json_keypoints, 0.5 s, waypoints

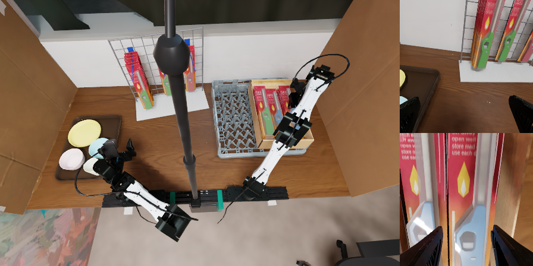R 381 -512 209, 20 -1 -98, 0 -100 1, 49. L 223 337 200, 99 6 -13, 7 -99 12, 91. Camera -186 -19 976, 49 -1 -87, -4 -100 -1
{"right": {"points": [357.9, -510.5, 326.7, 381.4, -477.5, 208.5, 381.2, -546.8, 209.5]}, "left": {"points": [103.8, 330.3, 215.9, 226.6, 282.2, 206.6, 218.5, 392.1, 193.2]}}

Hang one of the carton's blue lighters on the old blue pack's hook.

{"right": {"points": [352.0, -519.7, 317.0, 373.1, -483.0, 198.7, 370.1, -557.7, 198.6]}, "left": {"points": [103.9, 330.3, 215.8, 226.5, 281.9, 206.4, 218.6, 391.8, 193.0]}}
